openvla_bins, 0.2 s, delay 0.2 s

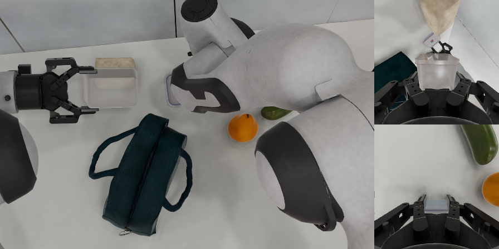R 88 -107 1104, 21 32 93, 14 93 -35, 43. L -203 -74 967, 97 -5 24, 3 -95 -31, 74. Camera 1017, 0 -36 -93

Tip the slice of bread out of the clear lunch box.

128 127 128 127 128 128 173 130 126 129 174 125 134 101
